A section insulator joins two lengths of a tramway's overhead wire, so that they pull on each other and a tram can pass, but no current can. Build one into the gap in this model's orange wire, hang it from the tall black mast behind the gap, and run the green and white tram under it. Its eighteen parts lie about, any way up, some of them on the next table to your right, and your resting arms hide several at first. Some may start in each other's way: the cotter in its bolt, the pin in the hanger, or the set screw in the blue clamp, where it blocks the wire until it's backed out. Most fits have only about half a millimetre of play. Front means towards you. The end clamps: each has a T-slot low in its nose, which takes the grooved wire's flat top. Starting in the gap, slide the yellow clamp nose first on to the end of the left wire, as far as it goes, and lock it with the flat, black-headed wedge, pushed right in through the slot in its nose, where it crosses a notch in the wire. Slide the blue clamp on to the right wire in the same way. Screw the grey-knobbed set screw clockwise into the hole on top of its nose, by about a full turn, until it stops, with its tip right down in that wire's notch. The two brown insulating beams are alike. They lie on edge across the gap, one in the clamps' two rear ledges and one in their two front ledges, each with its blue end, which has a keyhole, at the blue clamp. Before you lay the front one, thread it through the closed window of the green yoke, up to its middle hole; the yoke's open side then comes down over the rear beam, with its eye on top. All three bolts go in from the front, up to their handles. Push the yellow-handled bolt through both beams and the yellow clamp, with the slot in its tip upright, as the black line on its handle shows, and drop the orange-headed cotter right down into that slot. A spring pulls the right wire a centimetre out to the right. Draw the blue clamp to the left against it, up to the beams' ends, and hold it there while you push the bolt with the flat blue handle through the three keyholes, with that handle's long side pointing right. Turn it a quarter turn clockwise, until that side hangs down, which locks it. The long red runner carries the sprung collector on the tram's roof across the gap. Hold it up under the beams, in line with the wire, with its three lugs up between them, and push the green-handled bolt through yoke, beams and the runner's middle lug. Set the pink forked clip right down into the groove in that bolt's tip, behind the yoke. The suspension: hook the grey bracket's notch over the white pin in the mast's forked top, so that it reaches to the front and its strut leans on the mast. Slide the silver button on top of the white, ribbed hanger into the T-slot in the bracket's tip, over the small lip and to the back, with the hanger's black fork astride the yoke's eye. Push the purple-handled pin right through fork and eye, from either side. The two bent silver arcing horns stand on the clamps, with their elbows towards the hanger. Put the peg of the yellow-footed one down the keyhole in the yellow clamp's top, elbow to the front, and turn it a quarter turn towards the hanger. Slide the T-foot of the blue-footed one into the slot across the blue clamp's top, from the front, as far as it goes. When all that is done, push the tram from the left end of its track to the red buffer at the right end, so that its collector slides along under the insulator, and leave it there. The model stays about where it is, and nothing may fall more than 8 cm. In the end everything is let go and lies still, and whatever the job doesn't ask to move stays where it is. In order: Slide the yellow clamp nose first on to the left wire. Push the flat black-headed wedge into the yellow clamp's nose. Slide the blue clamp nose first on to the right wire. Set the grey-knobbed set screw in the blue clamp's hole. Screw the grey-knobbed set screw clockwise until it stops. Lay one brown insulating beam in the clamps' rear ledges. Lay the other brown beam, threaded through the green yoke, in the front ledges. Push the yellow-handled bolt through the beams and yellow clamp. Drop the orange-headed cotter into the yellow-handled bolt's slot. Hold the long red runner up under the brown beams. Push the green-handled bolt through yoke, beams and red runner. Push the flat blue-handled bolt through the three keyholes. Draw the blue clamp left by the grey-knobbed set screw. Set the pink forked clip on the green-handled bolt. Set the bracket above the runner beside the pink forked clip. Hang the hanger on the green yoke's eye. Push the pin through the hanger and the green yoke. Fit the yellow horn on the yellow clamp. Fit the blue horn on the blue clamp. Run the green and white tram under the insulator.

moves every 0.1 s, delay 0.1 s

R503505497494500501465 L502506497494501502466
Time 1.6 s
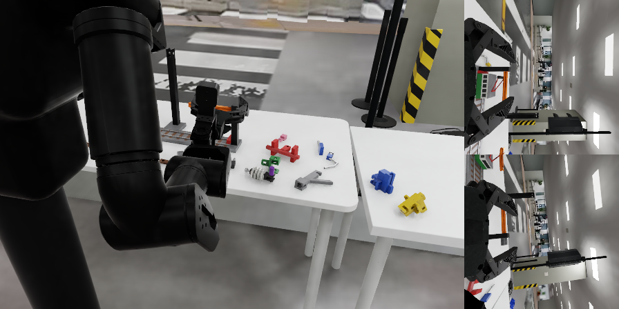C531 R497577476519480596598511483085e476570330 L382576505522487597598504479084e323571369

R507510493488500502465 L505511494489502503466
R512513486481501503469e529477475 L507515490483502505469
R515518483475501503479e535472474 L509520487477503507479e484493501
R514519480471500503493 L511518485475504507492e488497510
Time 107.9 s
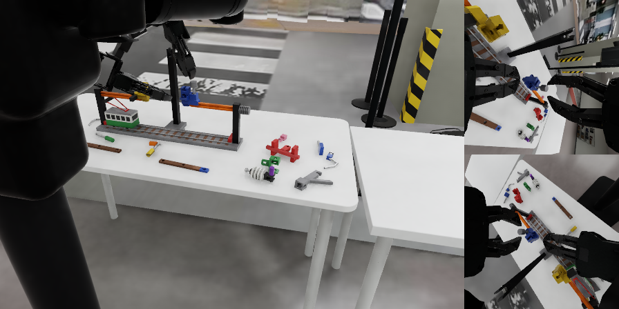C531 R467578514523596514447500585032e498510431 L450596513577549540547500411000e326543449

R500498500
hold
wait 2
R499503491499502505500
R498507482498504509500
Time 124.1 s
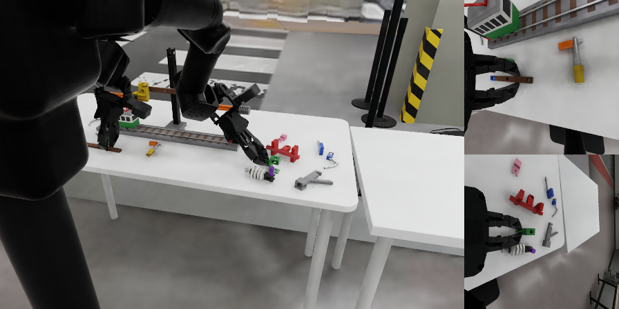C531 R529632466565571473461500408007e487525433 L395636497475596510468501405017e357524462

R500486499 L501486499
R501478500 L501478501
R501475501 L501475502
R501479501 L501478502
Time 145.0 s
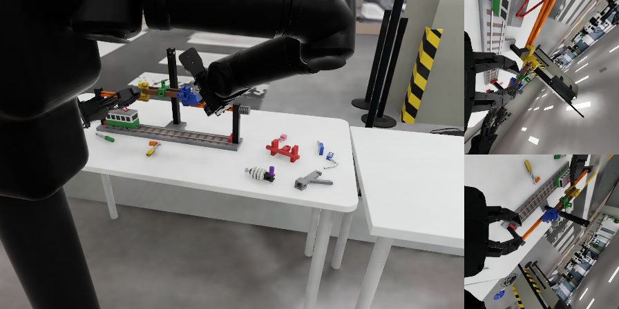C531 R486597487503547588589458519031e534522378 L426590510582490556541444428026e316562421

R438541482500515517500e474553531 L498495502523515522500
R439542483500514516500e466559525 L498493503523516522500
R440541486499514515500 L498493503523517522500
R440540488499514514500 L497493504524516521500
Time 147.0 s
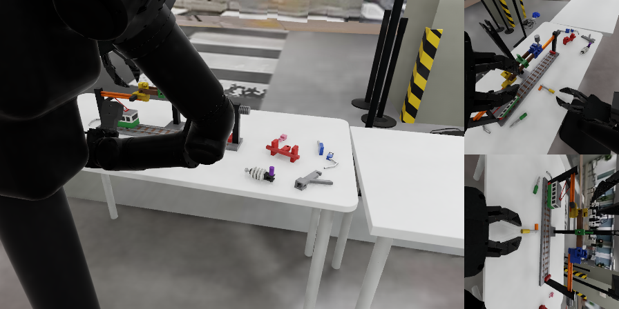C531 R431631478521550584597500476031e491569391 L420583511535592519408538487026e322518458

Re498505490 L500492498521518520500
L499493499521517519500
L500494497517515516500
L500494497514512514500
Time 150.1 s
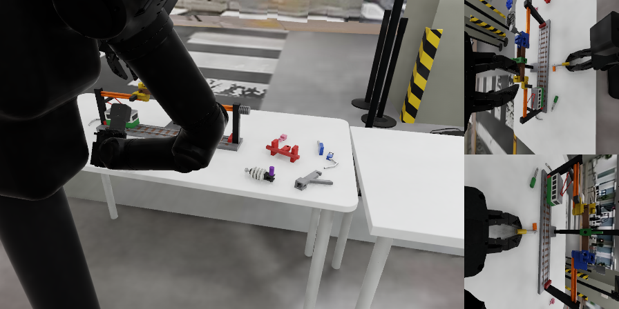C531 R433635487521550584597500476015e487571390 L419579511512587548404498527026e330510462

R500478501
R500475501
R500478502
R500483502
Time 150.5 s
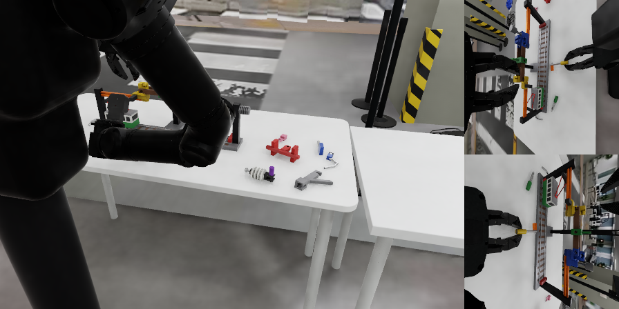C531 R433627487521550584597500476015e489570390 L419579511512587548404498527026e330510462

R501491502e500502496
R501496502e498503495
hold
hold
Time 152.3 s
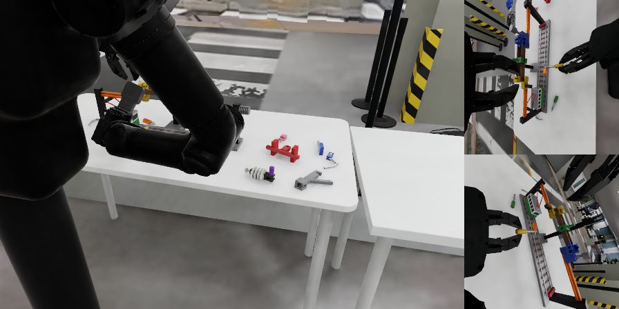C531 R427617491502545589588541477016e492571382 L419579511512587548404498527026e330510462

R496491504504501516490
R496491504503501516490e496505486
R497491504503502515490e495505486
R496490505504502516490
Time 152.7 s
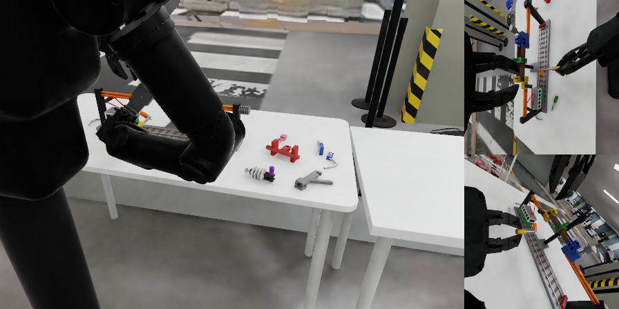C531 R425612493494539592576561480016e491573378 L419579511512587548404498527026e330510462

R494490504504501516490
R496492504504501516490
R496491504504501516490
R497491504503502516490
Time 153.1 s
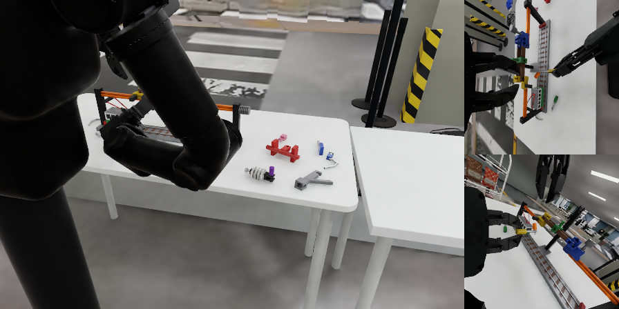C531 R422607495485530594559579484016e489574375 L419579511512587548404498527026e330510462

R496490505504501516490
R495490505504501516490
R496492504503502516490
R495491504504501516490
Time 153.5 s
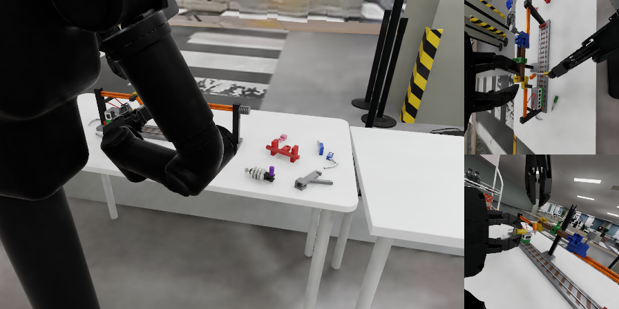C531 R419602497481519596538592489016e486575372 L419579511512587548404498527026e330510462

R496491505504501516490
R497492505503501515490
R496491505504501515490
R496492504504501515490e487504494
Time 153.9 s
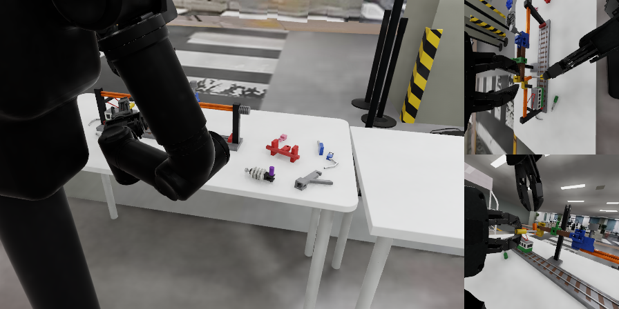C531 R417597499478508597515599496016e482577370 L419579511512587548404498527026e330510462

R496493504503501514490
R498496503502501510490
R499497503501501507490
R500500501500500503490
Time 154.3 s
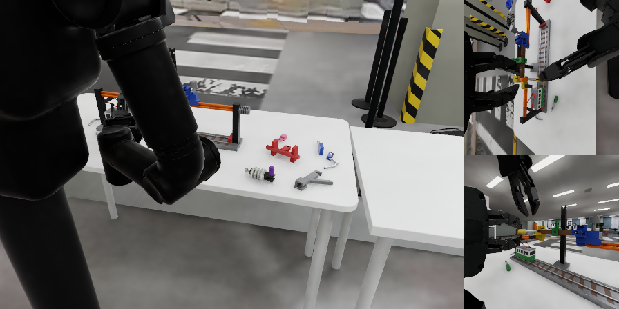C531 R415594500478500598499600499016e478578369 L419579511512587548404498527026e330510462

hold
R501502500
hold
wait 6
L501505505
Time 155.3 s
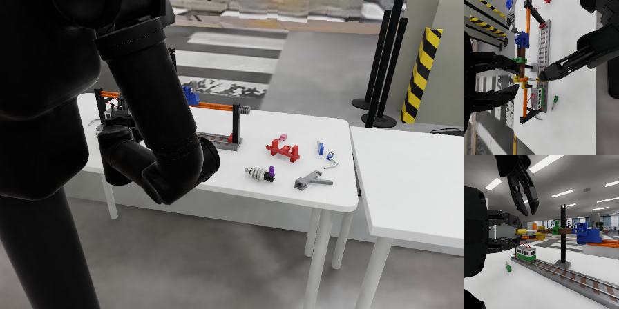C531 R415595500478500598499600499016e478578369 L419579511512587548404498527026e330511462

L502510509501499500500
L500513510
L500514508
L500510506
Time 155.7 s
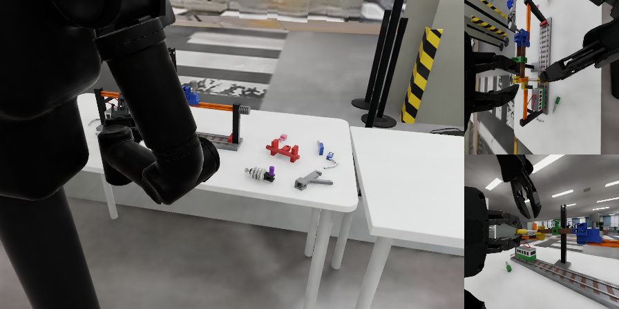C531 R415595500478500598499600499016e478578369 L421582515512586550403498526026e332512462

L500509504
L500509504
L499509504
L499506502
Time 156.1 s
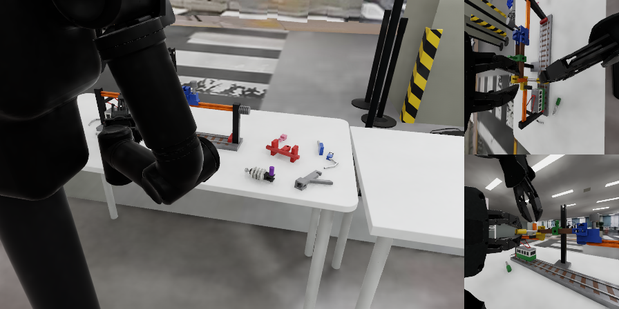C531 R415595500478500598499600499016e478578369 L421585516512586550403498526026e333513463

L499506502
L500507503
L499508503
L499505501500499500474
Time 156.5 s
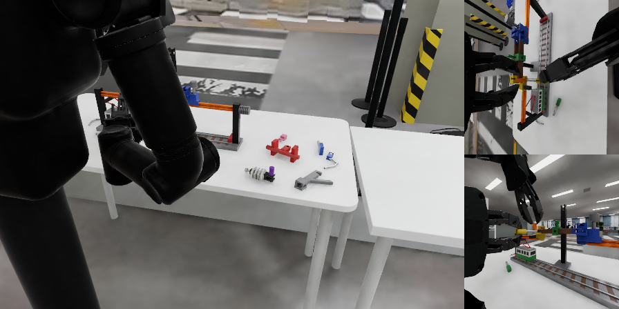C531 R415595500478500598499600499016e478578369 L421587517512586550403498526026e333513463

L499503500500499500474
L499502499499499500482
L500502499499500500491
L500501500500500500490
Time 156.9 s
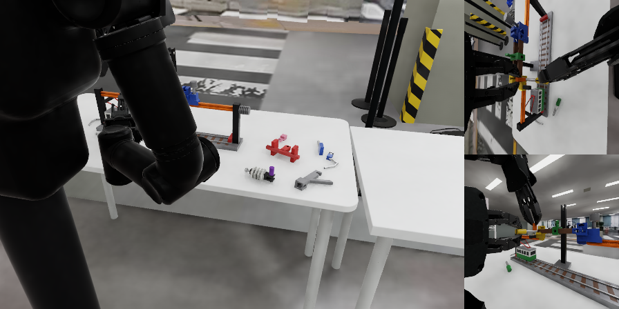C531 R415595500478501597499600499016e478578369 L421587518511586550403498525011e334513463

L500501500500500500490
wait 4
L500497499
L500492499
L500488500
L500486500
L500484500
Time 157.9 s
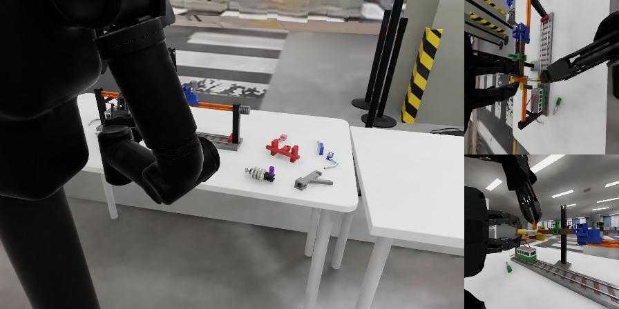C531 R415594500478500597498600500016e478578369 L421584518511586549403498525011e333512463

L501481500
L502478506
L503476512
L505481521
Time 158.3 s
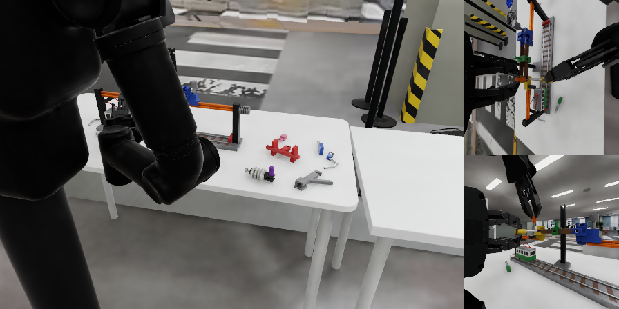C531 R415595500478500598499600499016e478578369 L421578519511587549403498526011e335509463

L507488525
L506494527
L505497526
L502498519
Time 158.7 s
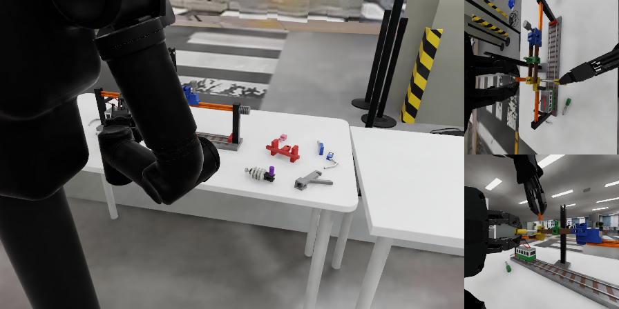C531 R415595500478500598499600499016e478578369 L425575528512586549403499526011e340507464

L501500515500500500490
L502502514
L501502513
L501501510
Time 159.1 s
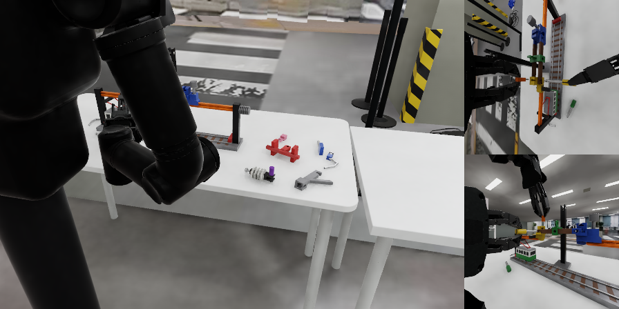C531 R415595500478500598499600499016e478578369 L426577533512587548403499526011e344506465

L500500507
L500501505
L500503505
L500504505
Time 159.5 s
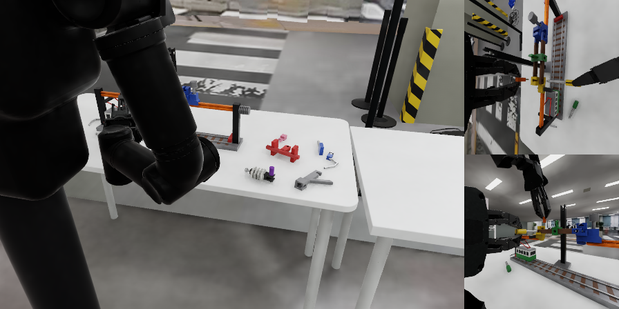C531 R415595500478500598499600499016e478578369 L427578535512586549403499526011e346507465

L499506505
L499503504
L499501502
hold
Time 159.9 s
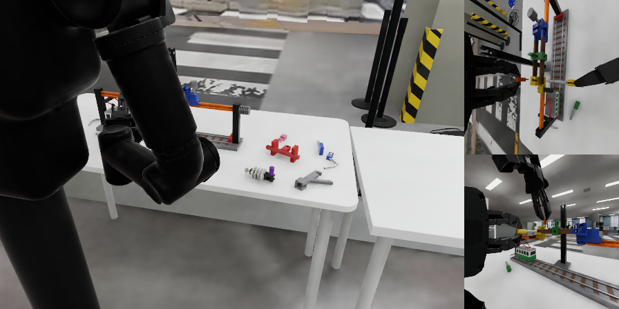C531 R415595500478500598499600499016e478578369 L426579536512586549403499526011e347507465

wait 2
R501500503
R501500506500501500490
R502500507
R502499508
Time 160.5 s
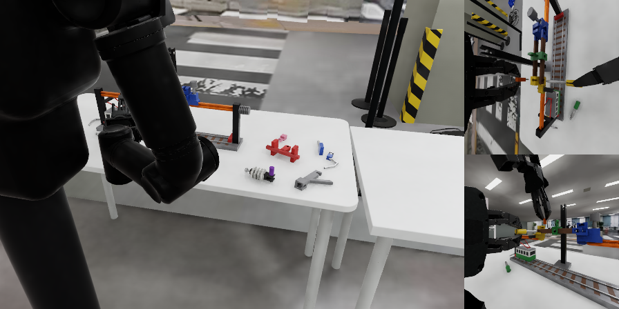C531 R415595502478500598499600499016e477578370 L426580536512586549403499526011e347507465

R503500508
R502499507500501500490
R503500506
R503499505e505498510
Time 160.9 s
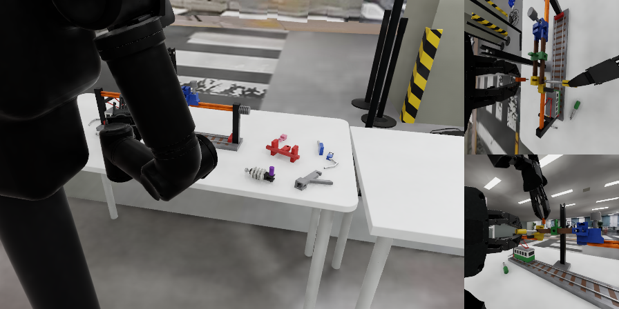C531 R416595504479501598499600499016e477578372 L426579536512586549403499526011e347507465

R503499505e506498510
R501499504
R501500504
R502500504
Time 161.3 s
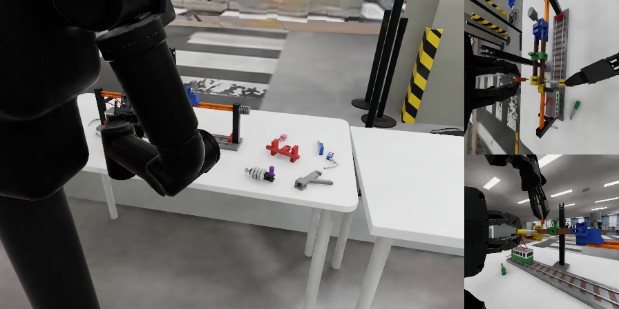C531 R416595506479501598499600499016e478577375 L426579536512586549403499526011e347507465

R502500504
R502501505
R502500503
R501500501e503499505
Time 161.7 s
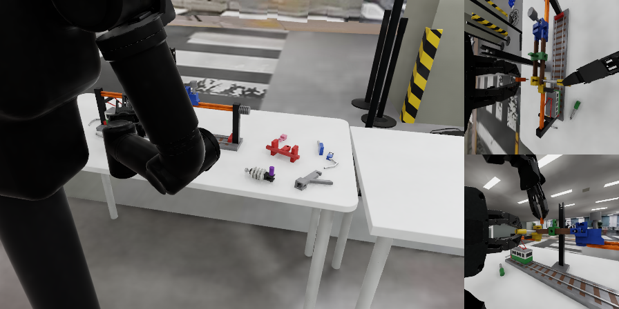C531 R417595507479500598499600499016e478577376 L426579536512586549403499526011e347507465

Re503499504
hold
hold
hold
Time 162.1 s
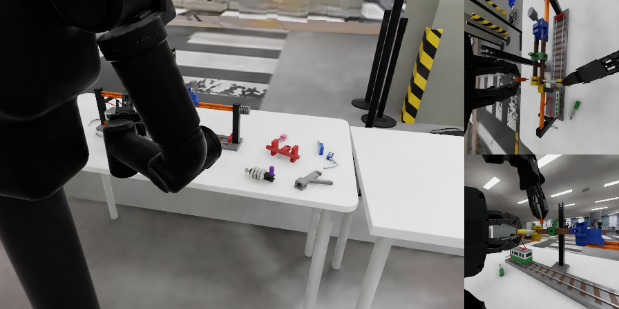C531 R417595507479501598499600499016e479577377 L426579536512586549403499526011e347507465

R501500503
R502500505
R502500506
R502500506
R502500506
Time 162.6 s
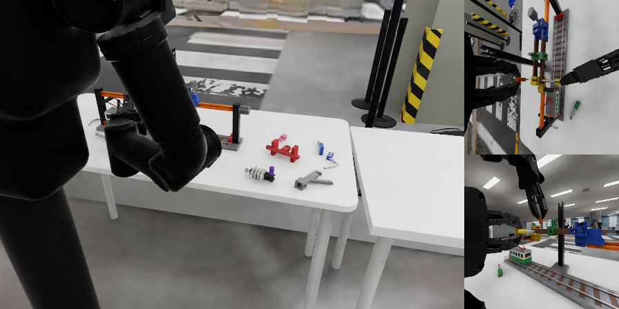C531 R417595509479500598499600499016e479577378 L426579536512586549403499526011e347507465

R502500506
R502500505
R501500505
R501500503e503498508
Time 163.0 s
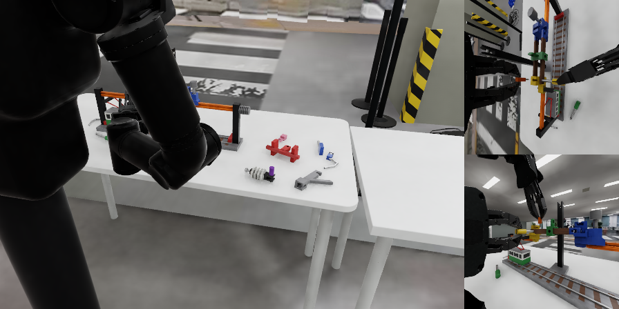C531 R418595511479500598499600499016e479576379 L426579536512586549403499526011e347507465

Re504498507
hold
hold
hold
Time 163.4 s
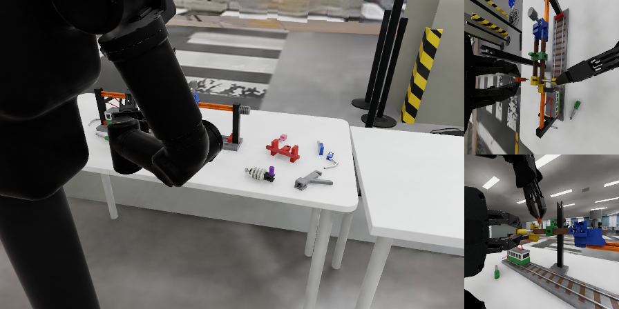C531 R418595511479501598499600499016e480576381 L426579536512586549403499526011e347507465

hold
R501500503
R502500505
R502500506
R502500506
R502500506
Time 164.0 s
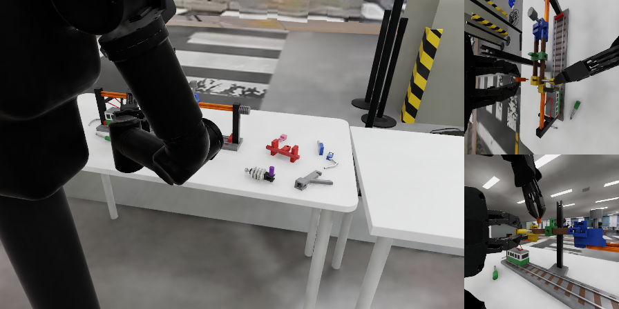C531 R418595513479501598499600499016e480576382 L426579536512586549403499526011e347507465

R502500506
R502500506
R502501506
R502500506e503497509
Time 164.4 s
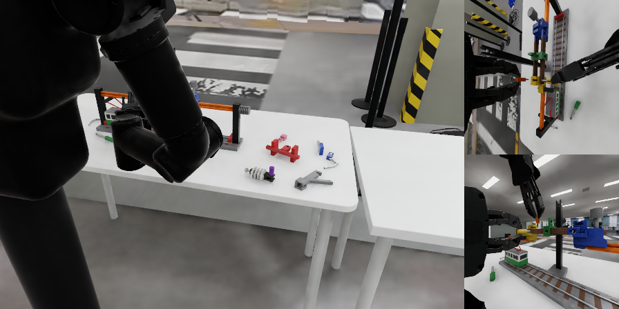C531 R419595515479500598499600499016e480575384 L426579536512586549403499526011e347507465

R502500506e504496510
R502500506
R502501506
R501501505
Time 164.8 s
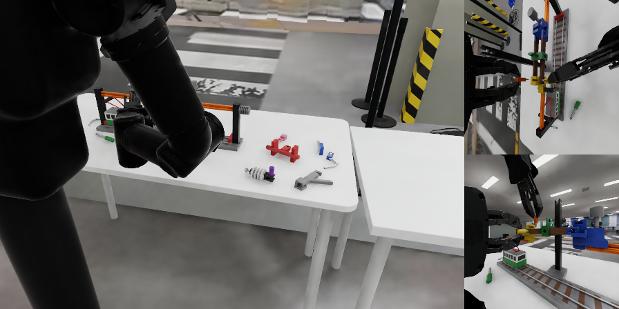C531 R420595518479500598499600499016e480574386 L426579536512586549403499526011e347507465

R501500505
R501500503
hold
hold
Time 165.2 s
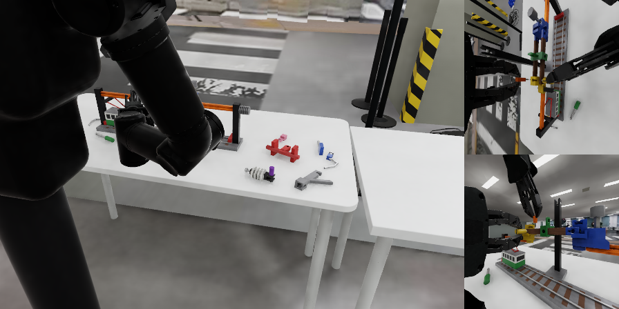C531 R420595518479500598499600499016e480574387 L426579536512586549403499526011e347507465

hold
L499503499
L499506499
L499508499499500500490
L499509499
L499507499
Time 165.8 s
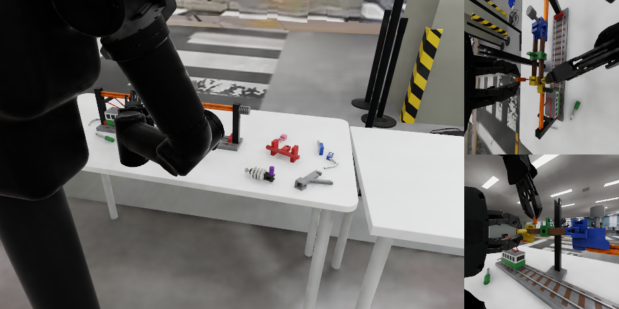C531 R420595518479500598499600499016e480574387 L426581536512586549403499526011e347508465

L499507499
L500506499
L500506499
L500506499
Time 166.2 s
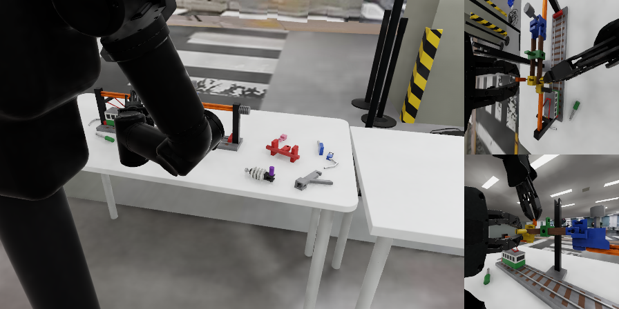C531 R420595518479500598499600499016e480574387 L426583536512587549404499526011e347508465

L499506500
L499504500
L500503499
L500502499
